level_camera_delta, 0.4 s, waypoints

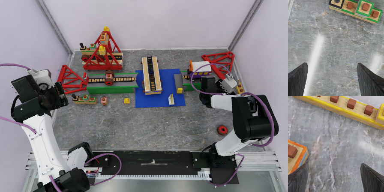R 425 779 439, 87 31 38, 41 -5 -91, 58. L -400 619 331, -21 71 68, 96 1 29, 54. Camera 850, -3 87 49, 100 3 0

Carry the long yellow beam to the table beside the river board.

R592488516508534488501 L500500500500500500501
